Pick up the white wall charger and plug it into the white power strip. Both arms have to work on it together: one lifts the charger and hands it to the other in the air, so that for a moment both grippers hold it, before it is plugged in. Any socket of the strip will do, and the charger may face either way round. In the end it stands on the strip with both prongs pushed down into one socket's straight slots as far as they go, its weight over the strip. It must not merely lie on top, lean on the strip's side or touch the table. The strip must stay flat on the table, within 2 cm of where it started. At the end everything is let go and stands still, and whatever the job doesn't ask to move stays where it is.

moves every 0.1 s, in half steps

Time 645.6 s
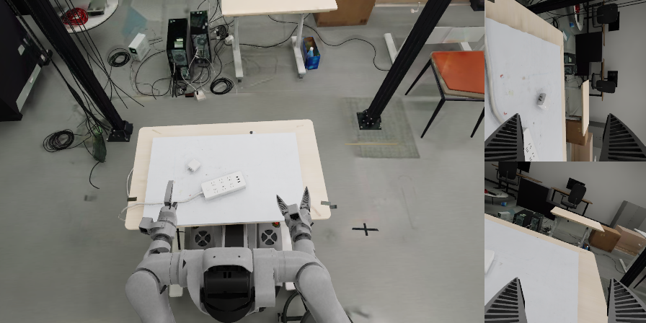C561 R551801382498541591593467517119e573753219 L425799379501536593500407536119e441762217

L502506512499510508471
L502514522499520518471
L512518537499534527487e366544531
L515522544496542534500e344544549
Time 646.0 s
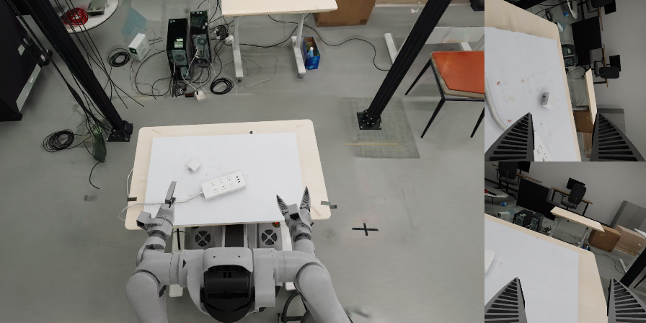C561 R551801382498541591593467517119e573753219 L424803383510539591519409537088e426767221

L515522550497544538500
L516522551497546538500
L515524550497546538500
L512524550497546538500
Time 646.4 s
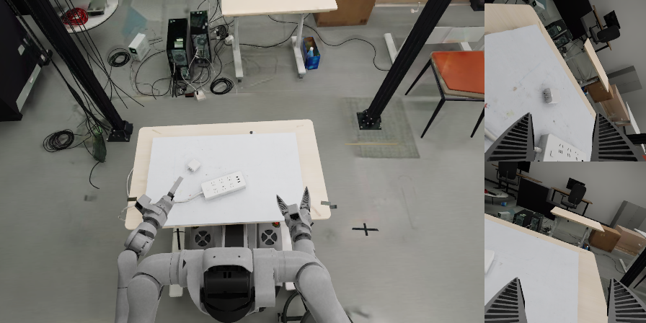C561 R551801382498541591593467517119e573753219 L426808392526546585552419528089e399772236

L511524548497544538500
L508524548499544540500
L505524547497544538500
L501524548499544540500
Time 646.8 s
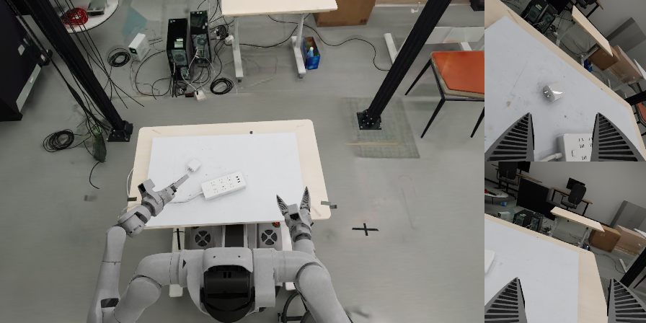C561 R551801382498541591593467517119e573753219 L427814401537557574577437510089e379768257

L503524549499544540500
L501524548499544540500
L497520551499542540500
L496518552499542540500
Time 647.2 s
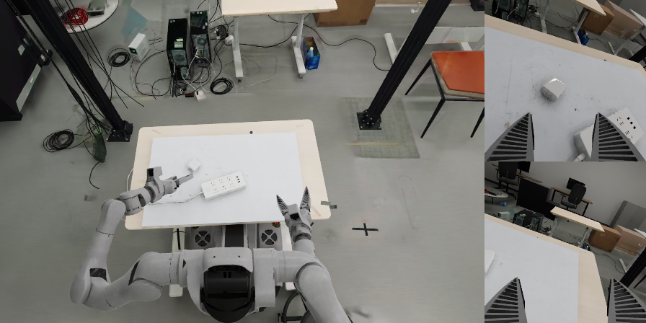C561 R551801382498541591593467517119e573753219 L429821408541567562589455489089e368759277

L493514555500542541500
L488510558500542541500
L486504563501542540500
L481492572504540540500
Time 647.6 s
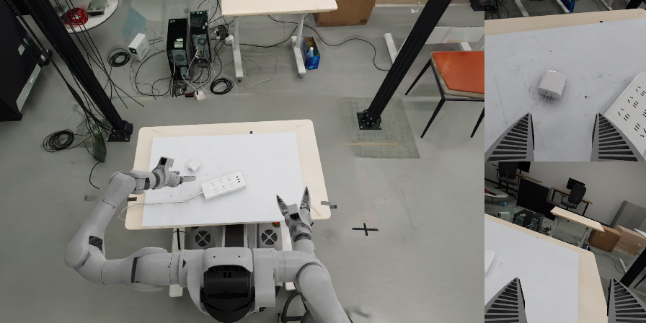C561 R551801382498541591593467517119e573753219 L430831415537582544589482458089e365745304

L487482570506534533500
L496476565506530526500
L501484546504522517500e512468562
L500484536503516513500e508468545
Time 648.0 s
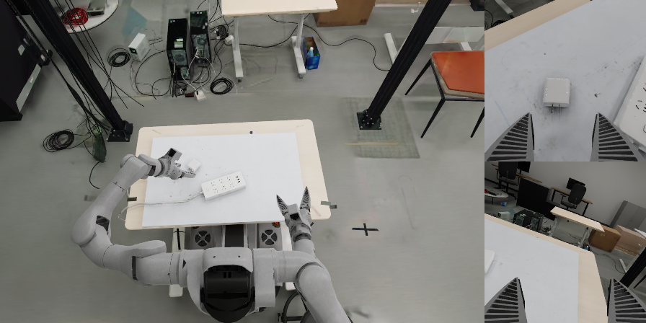C561 R551801382498541591593467517119e573753219 L429832423531588537581496441089e368741320

L493480529506506508500
L498482520
L501496504
hold
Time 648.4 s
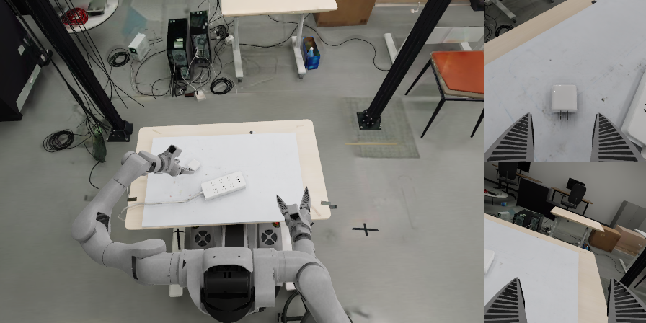C561 R551801382498541591593467517119e573753219 L428830426529588539580500440089e369739322

hold
L504500499
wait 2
L511514517499502498489
L518526529499504498489
L515520534500502500495
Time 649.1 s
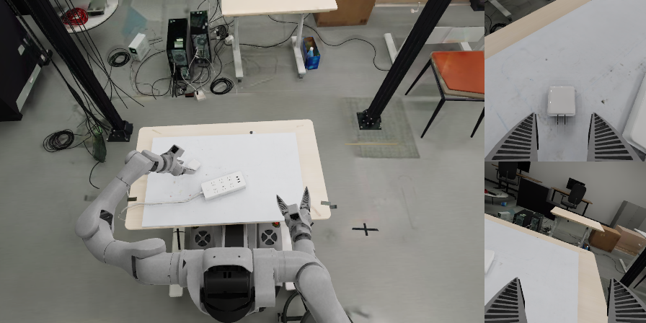C561 R551801382498541591593467517119e573753219 L431834428530588537579498439077e370740325

L513516528
L509520521e508498519
L507520515e507494515
L502506519
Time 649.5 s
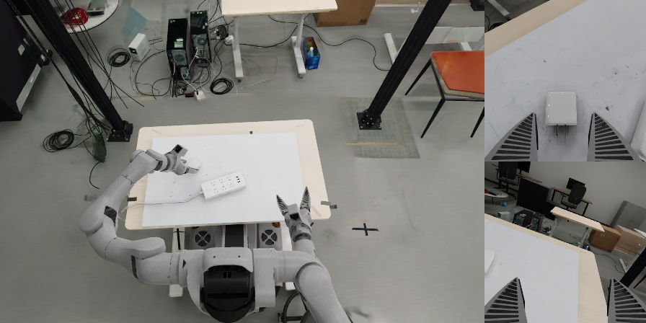C561 R551801382498541591593467517119e573753219 L433838431530588537579498438077e372741329

L501506514
L499508508
L496506508
L496508508
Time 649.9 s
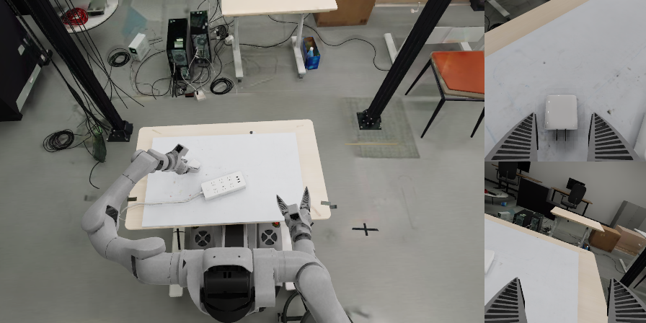C561 R551801382498541591593467517119e573753219 L434839432531588537579498439077e373742330

L499510508
L499510508e502490509
L499508508e502488509
L494494512503500500460
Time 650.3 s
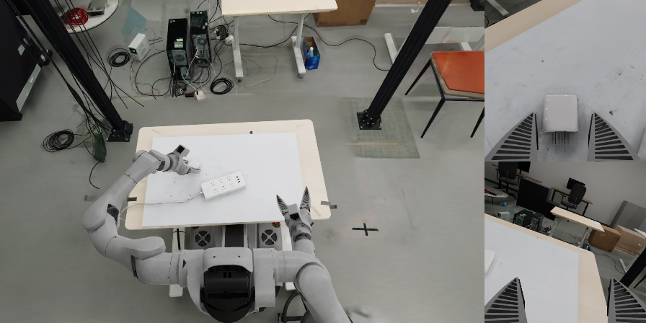C561 R551801382498541591593467517119e573753219 L435842433531588537579499438068e374741331

L495494507503500500460
L496500501501500502460
L498500501500500500460
L498500501500500500460
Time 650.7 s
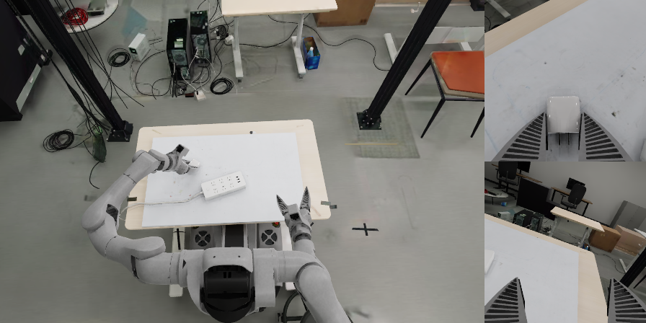C561 R551801382498541591593467517119e573753219 L434841434530588538579499439047e373741331

L500500500500500500460
hold
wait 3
R476500514492492506460 L506476498
R453500528486484514460 L512452496
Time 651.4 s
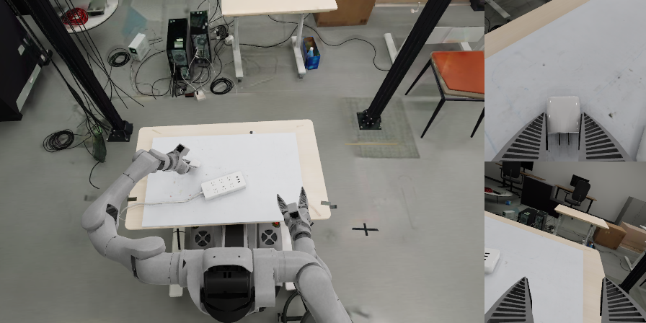C561 R548803383493545589593471522087e574759224 L435838433531587538579499438047e373740330

R427490549481476521471 L527426491506500498490
R414486562478470523500 L537412485511502494490
R407476573478468523500 L551436474524506486490
R406474578477468526500e530626789 L557464469538508480490
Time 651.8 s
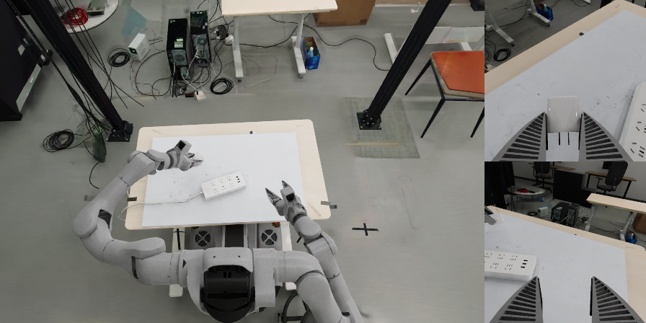C561 R530804391468557576590493543070e577785255 L445821433538578550577503436047e369737323

R403474584474466529500e568550779 L564484458541508475490
R403474586473462527500e586494757 L566488454541508475490
R398474587470460529500e579462735 L563486460542508476490
R410472593470464527500e562442707 L567482462541510475490
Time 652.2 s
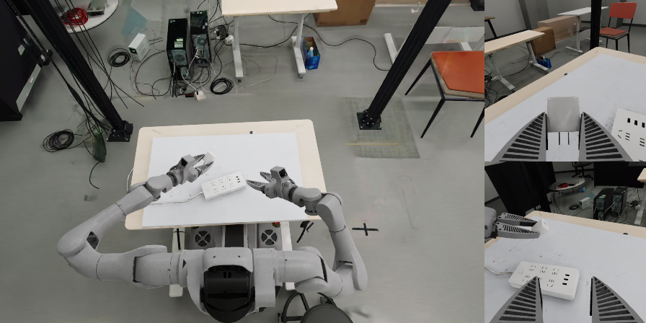C561 R507803401439561550574523563070e587788297 L459814428554550568574510434047e365738308

R427470595478472523500 L568482463541510475490
R424474584479472525500 L566478467543508473490e515602462
R432476575480476524500e504440623 L561478471538506474490e524614463
R444472571485480520500e501438607 L555494466530506476490
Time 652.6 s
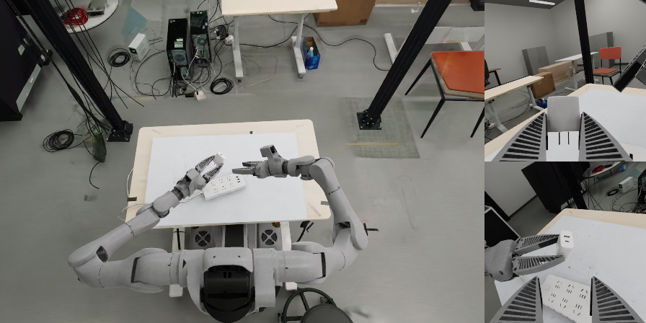C561 R490802411420555524554547570070e589779323 L471809423564518575572518433047e367753303

R468474559490488513500 L541492477520506484490
R479474548495492509500 L525488490514504489490
R486484524498496504500 L512496496509502495490
R494490512e506484511 L505502496
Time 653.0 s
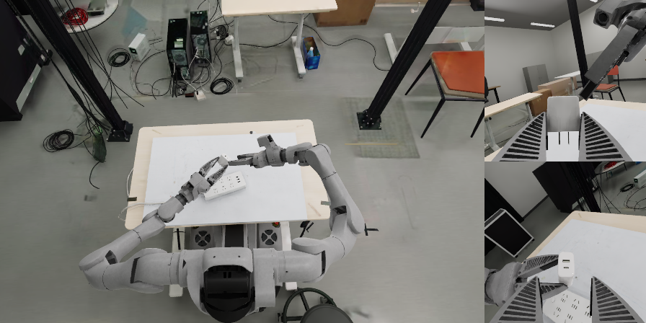C561 R486799418416552517547553571070e588773333 L476807421566507574572519434047e371762301

R498496504e511490501 L503504497
R504496505 L502504496
R501498504 L500504497
L500504497
hold
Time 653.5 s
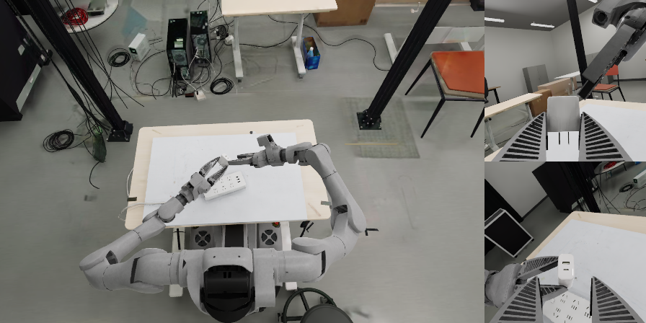C561 R486799418417552518548552571070e589772334 L476807421567507574572519434047e371762301

hold
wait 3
R481512505502498499486
R466524509502496496486
R462520510502496496494
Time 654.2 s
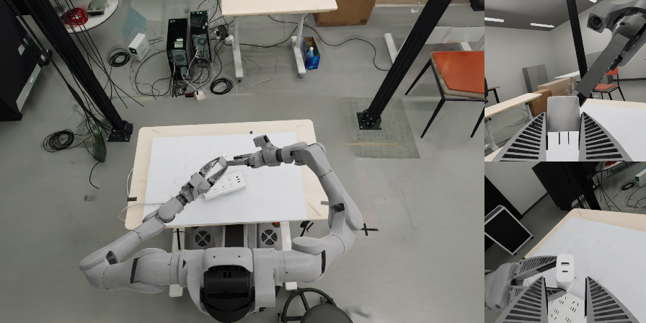C561 R482802419417554516547551572055e586772335 L476807420567507574572519433047e371762301

R468512511e494492515
R475512510e502490509
R492502512
R493502508
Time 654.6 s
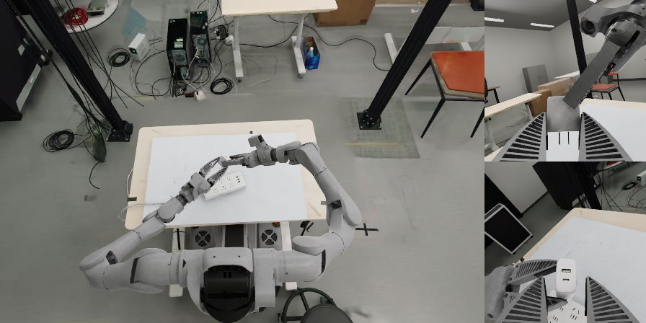C561 R478804420417554516547550572055e585772337 L476807420567507574572519433047e371762301

R490506503
R487506503
R488506504e504492505
R491508505e507490505
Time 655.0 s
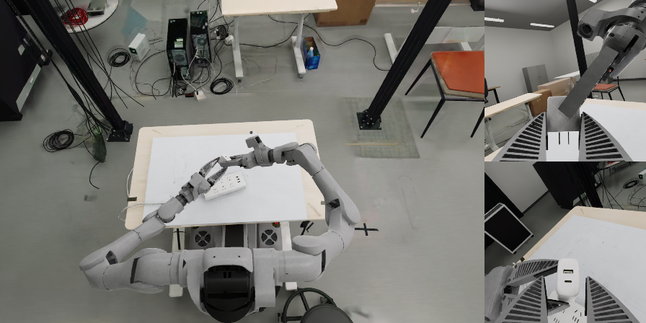C561 R475806420417554516547551572055e585772338 L476807420567507574572519433047e371762301

R496500508
R494502505
R491504502
R494502502502500499460
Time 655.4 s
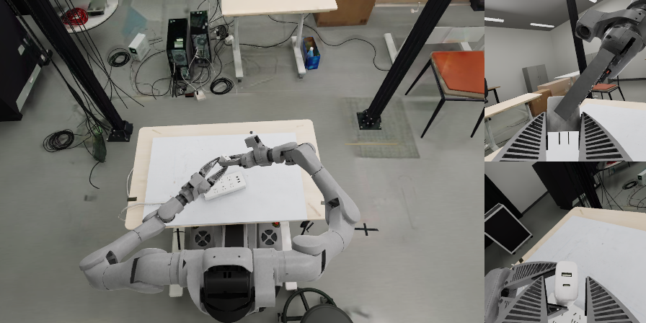C561 R474807421417554516547551572046e585771338 L476807420567507574572519433047e371762301

R498500501502500499460
R500500500502500499464
R499500498500500500468
R499500498500500500468
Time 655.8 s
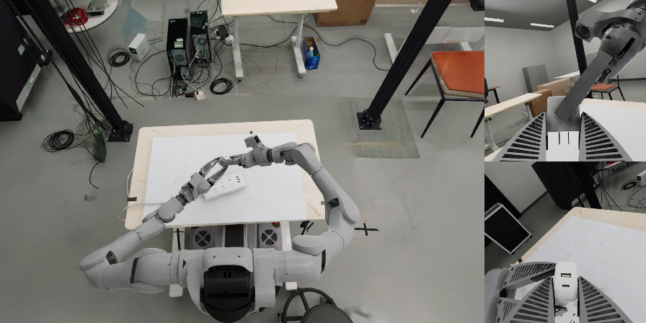C561 R474807421418554517548550572033e585771338 L476807420567507574572519433047e371762301

R500500500500500500468
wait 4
L500500500500500500539
L500500500500500500539
L500500500500500500535
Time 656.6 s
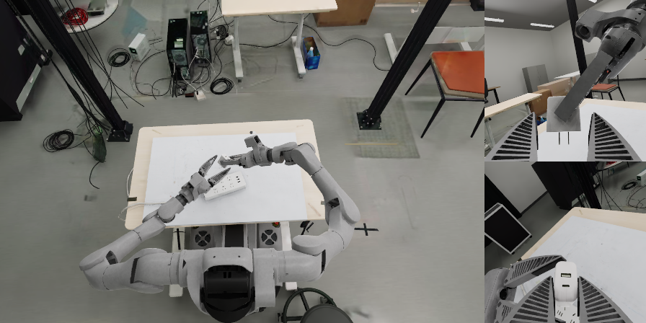C561 R474807421418554517548550572033e585771338 L476807420567507574572519433080e371762301

L500500500500500500508
hold
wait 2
L473494470
L447486440
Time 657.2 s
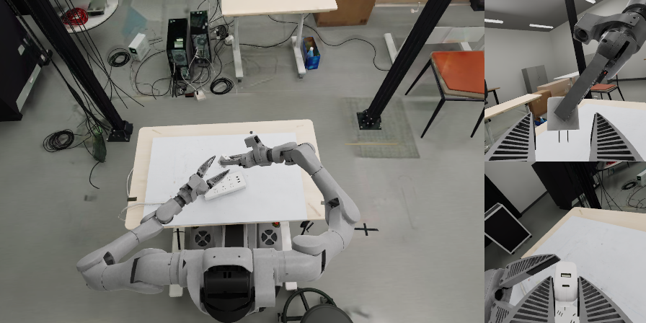C561 R474807421418554517548550572033e585771339 L473806417567506574572520433084e369758300

R502506496507488497490 L433486426
R504512492515476493490 L432492422
R511512494524466488490 L432492422e480416478
R515510496531460488490 L430492423e487412493
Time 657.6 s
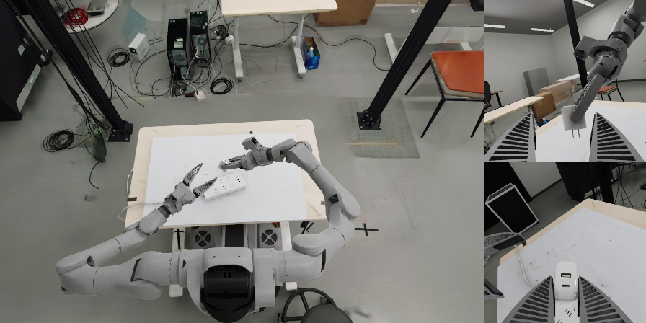C561 R475812417419558507535538586033e585768341 L460800403567505574572521434084e364743296

R515508496533456486490 L461512442492498499500
R513508497533456486490 L484516477493498501500
R510508497531456488490 L496506498
R508510494532454489490 L495500504e499514480
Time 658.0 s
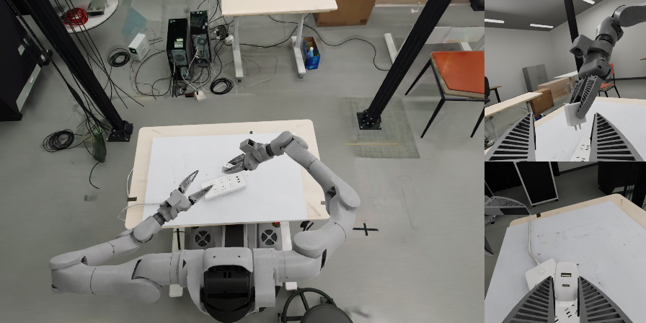C561 R478816414425566495507516598033e585762346 L457801398567507574571520433084e363737296

R508512491532454489490 L495498507e499516473
R508512491531454488490 L493520495
R508514491531454488490 L494504502
R507514489533454486490 L495494509
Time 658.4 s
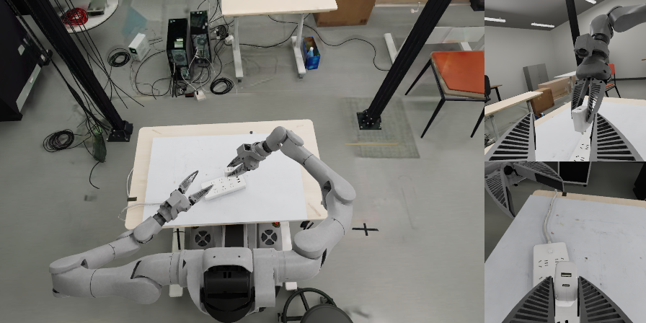C561 R481820411433573488479498598033e583760349 L457803397567508574572519433084e363738293

R505524491522466490490 L497494505e500522464
R502530496513478494490e496484514 Le500528456
R502530499507490497490e502484509 L497516490
R499512508
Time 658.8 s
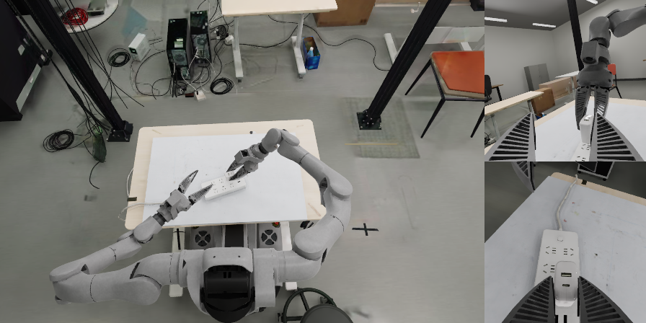C561 R482827409440579485462488592033e581757352 L456802398566508575573518434084e363741289

R499504506 L500494503e501518473
L500494503e501518473
hold
hold
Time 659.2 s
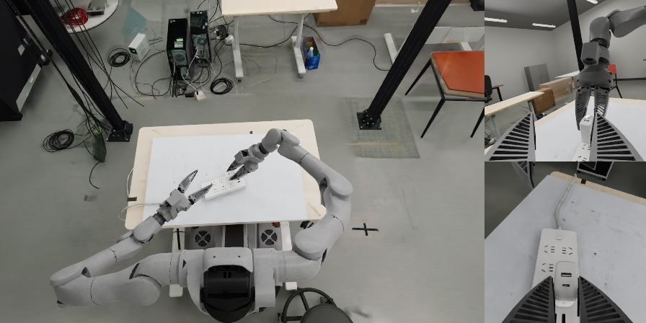C561 R482828410440579486462487592033e581757352 L456802398566508575573519434084e363742286

L501496502
hold
hold
hold
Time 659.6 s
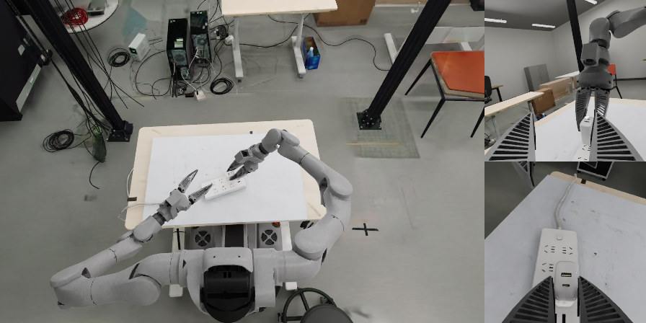C561 R482828410440579486462488592033e581757352 L456802398566508575573519434084e363743285

hold
hold
Re509474508
Re518446516
R507488515e519428523
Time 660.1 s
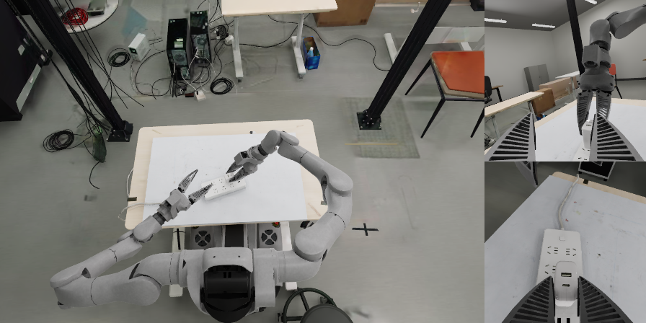C561 R481830408440579484461489591033e583752353 L456802398566508575572519434084e363743285

R506488513e514422524
R499482518e510416525
R496476524504502505490e504408527
R500476526504504505490e499404527
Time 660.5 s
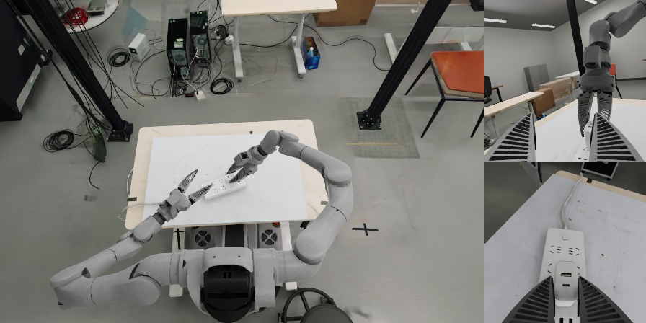C561 R481830407440579483459489591033e584742357 L456802398566508575572519434084e363743285

R505482522503506503490e501420520
R511492517
R510492515
R509500508e499464508
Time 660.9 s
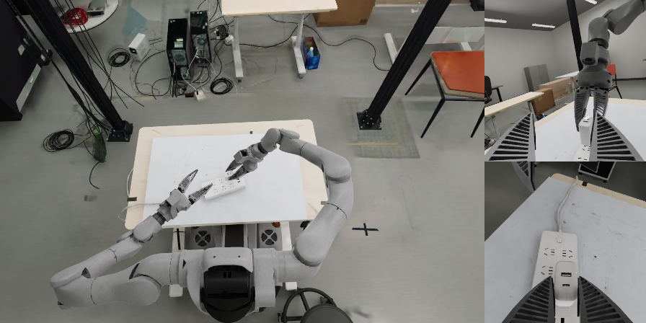C561 R481828409440578485461487591033e584736358 L456802398566508575572519434084e363743285

R510506502e499468506
R509500508
R511504504
R510508500
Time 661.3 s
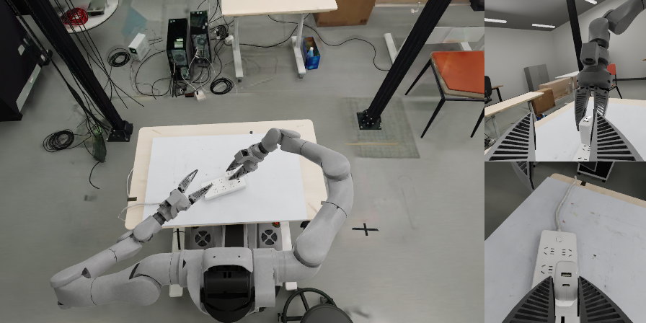C561 R481827410439578485462487591033e584733359 L456802398566508575572519434084e363743285

R504506499
R503504500
R503502497
hold
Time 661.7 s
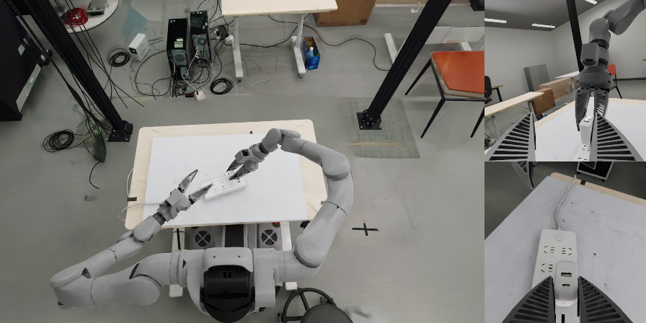C561 R482828410439578485462487592033e584733359 L456802398566508575572519434084e363743285

hold
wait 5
R501508502501496502490
R501514502501494504490
R500518497
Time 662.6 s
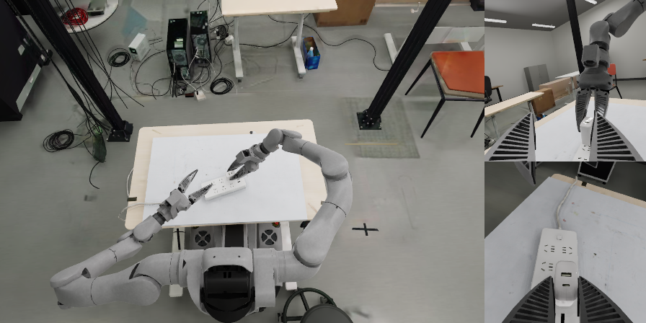C561 R482829410438577485461487591033e583734359 L456802398566508575572519434084e363743285

R499516498
R499512498
R499510498
R497508500
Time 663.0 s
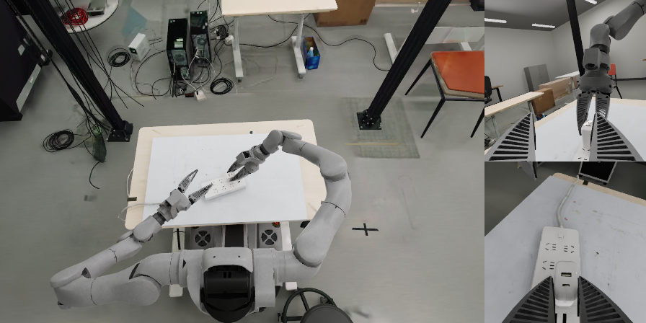C561 R482831410438577484460487591033e583735359 L456802398566508575572519434084e363743285

R497506500
R497506500
R497506497
R497508497
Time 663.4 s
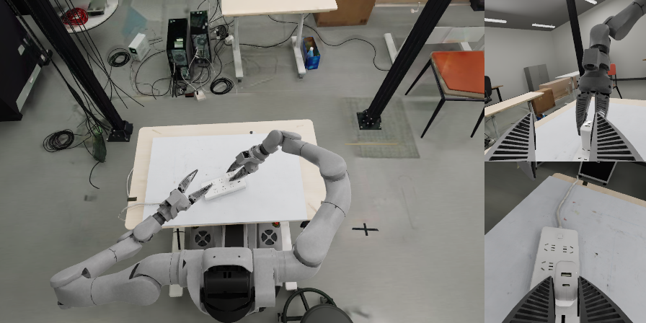C561 R481831410438577484460486591033e582736359 L456802398566508575572519434084e363743285

R500508497496500498490
R502510499495500497490
R498508501492500496490
R497508503492500496490
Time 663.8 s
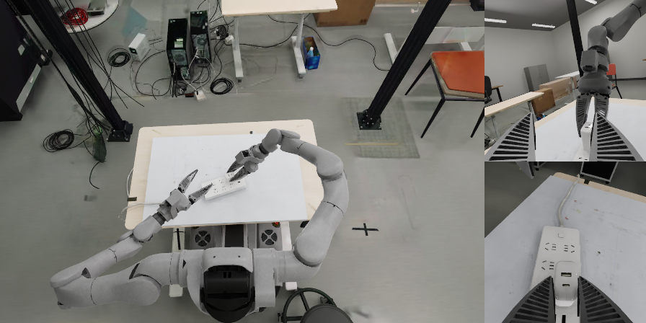C561 R481832410439577481460491591033e580737360 L456802398566508575572519434084e363743285

R497510503493500495490
R498508501
R498504501
hold
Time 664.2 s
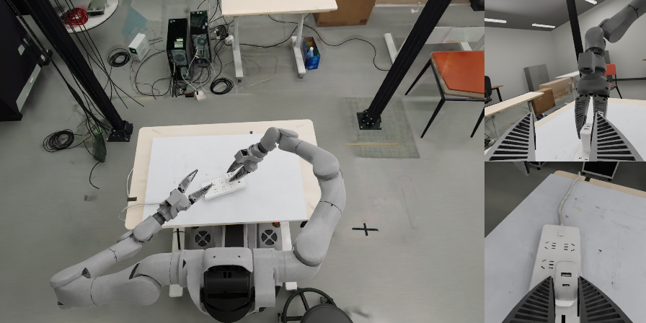C561 R481833410440578480460493591033e578738361 L456802398566508575572519434084e363743285

hold
hold
R500506500497502500490
R500510500494504499490
R500512500494502499490
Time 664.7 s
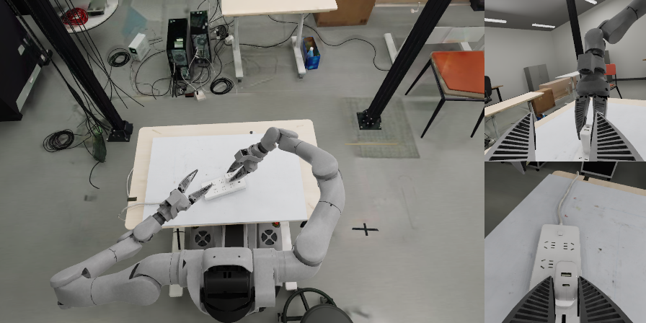C561 R481834410440577479461495592033e577739361 L456802398566508575572519434084e363743285

R500512500
R499508498
R500508500
R502512499
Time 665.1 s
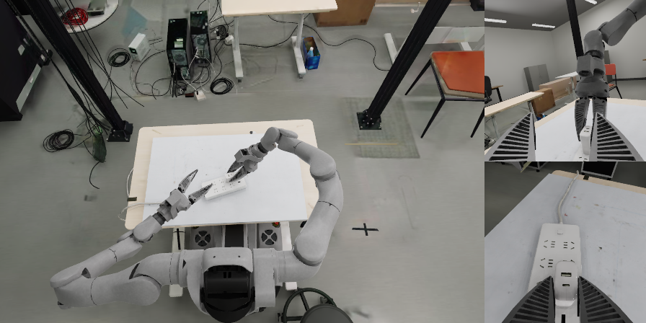C561 R481835411440577478461496592033e575740362 L456802398566508575572519434084e363743285

R503516500
R504514499
R506514498
R506514498
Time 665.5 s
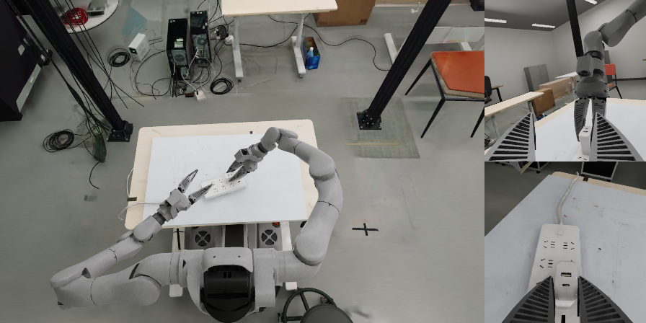C561 R481835411439576478461495592033e575741362 L456802398566508575572519434084e363743285

R506514498
R506514498
R506514498
R506514498
R506514498
R506514498
R506514498
R506514498
R507514497
R507514497
R506514498499502496534
R506514498499502496534
R507512497499500496530
R505506496500498500506
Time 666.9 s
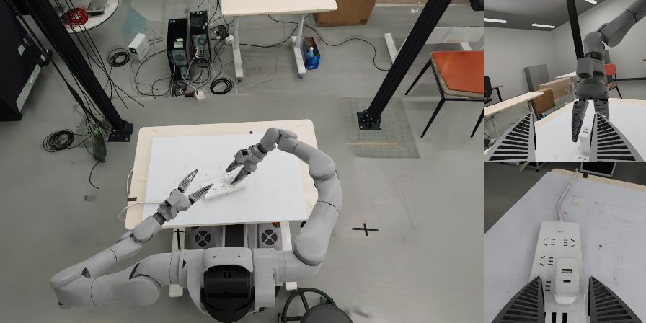C561 R481836411440577478461496592064e575741362 L456802398566508575572519434084e363743285

R503504497
hold
hold
R522458508
